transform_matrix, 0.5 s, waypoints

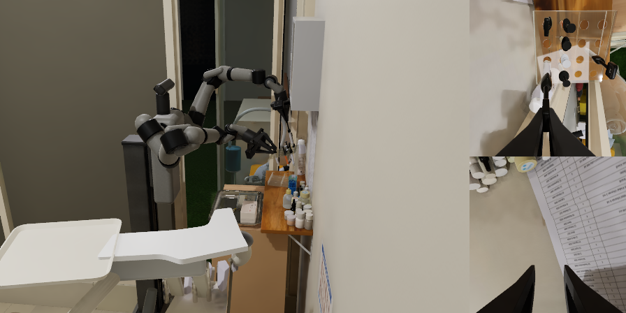R 476 -126 250, 88 -28 -38, 42 83 36, 26. L 534 139 312, 27 -3 -96, -95 16 -27, 5. Camera 487 -1752 810, -10 93 -34, 99 10 0
right matrix: -0.217 0.424 0.879 0.476 0.475 0.833 -0.284 -0.126 -0.853 0.356 -0.382 0.250; gripper: 0.026
left matrix: -0.161 -0.948 0.274 0.534 -0.987 0.160 -0.028 0.139 -0.017 -0.275 -0.961 0.312; gripper: 0.005

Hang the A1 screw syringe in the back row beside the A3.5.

left matrix: -0.165 -0.949 0.270 0.538 -0.986 0.164 -0.026 0.141 -0.020 -0.270 -0.963 0.296; gripper: 0.000
